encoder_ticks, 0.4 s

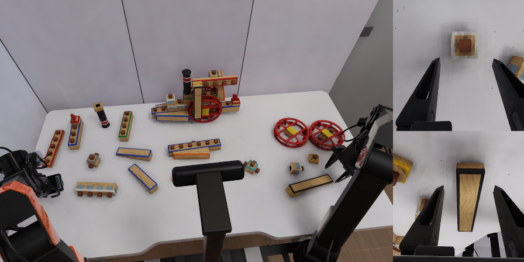R joints -38 110 -80 71 14 39, 219 -450 44, -5 29 -96, -98 -20 -1, 51. L joints 30 86 -45 17 -11 16, 268 452 56, 49 10 -87, 20 -98 0, 55. Camera -175 45 830, 62 -7 -78, -11 -99 0
1617,3300,1139,2855,2206,2488,51,2394,3025,1535,2247,1924,2233,55

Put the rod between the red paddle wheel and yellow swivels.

1630,3295,1227,2768,2208,2500,52,2394,3025,1535,2247,1924,2233,54
